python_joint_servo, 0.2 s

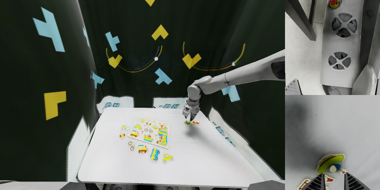R joints 47 -47 -149 -96 0 -6 51, 421 -377 53, 20 -23 -95, 76 65 0, 30. L joints 150 2 0 -146 -14 51 10, -117 216 -151, 24 -1 -97, 12 -99 4, 119. Base. Camera -118 24 598, 86 -1 -51, 0 -100 1
right.servo_j([0.819, -0.823, -2.599, -1.678, -0.004, -0.098, 0.892])
right.gripper.move(0.030)
left.servo_j([2.621, 0.029, -0.002, -2.540, -0.247, 0.883, 0.179])
left.gripper.move(0.119)
base.move(0.000, 0.000, 0.000)

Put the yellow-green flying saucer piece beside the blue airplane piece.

right.servo_j([0.810, -0.823, -2.600, -1.675, -0.006, -0.099, 0.885])
